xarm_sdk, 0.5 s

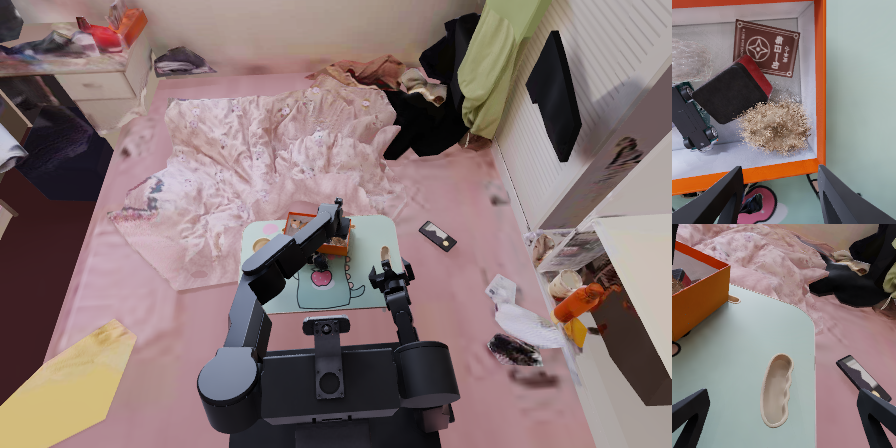R 442 -222 101, 94 1 -34, 12 -95 29, 99. L 568 -53 103, 4 -14 -99, -27 -96 13, 47. Camera -150 -9 1304, 54 -3 -84, -7 -100 -1
right.set_servo_cartesian([442.2, -222.4, 101.2, 139.1, -63.4, 44.9])
right.set_gripper_position(842)
left.set_servo_cartesian([567.6, -53.3, 102.5, 172.7, -4.7, -14.9])
left.set_gripper_position(402)

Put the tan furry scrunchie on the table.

left.set_servo_cartesian([572.5, -54.5, 67.5, 173.9, -4.5, -14.5])
left.set_gripper_position(399)
